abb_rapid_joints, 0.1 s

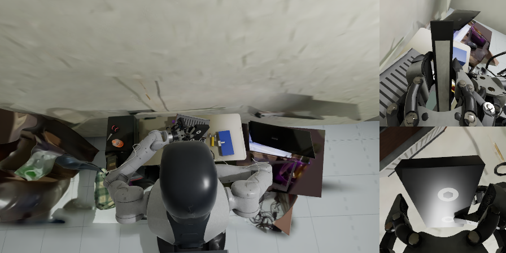R joints -54 -48 -4 -120 -167 -44 60, 348 -37 135, 93 29 -24, -12 82 56, 120. L joints 61 -57 -46 -105 34 -26 -26, 380 -47 209, 23 -94 -26, -92 -30 25, 27. Camera 70 -22 1280, 31 0 -95, -5 -100 -2
T_ROB_R: MoveAbsJ [-53.8,-48.1,-3.9,-119.5,-166.8,-43.6,59.5], vmax, fine, tool0;
T_ROB_R: g_MoveTo 119.5;
T_ROB_L: MoveAbsJ [61.3,-56.6,-46.0,-104.7,34.5,-26.0,-26.1], vmax, fine, tool0;
T_ROB_L: g_MoveTo 27.2;

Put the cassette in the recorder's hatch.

T_ROB_R: MoveAbsJ [-56.4,-44.1,-5.4,-123.8,-168.0,-43.6,62.4], vmax, fine, tool0;
T_ROB_R: g_MoveTo 120.6;
T_ROB_L: g_MoveTo 0.0;
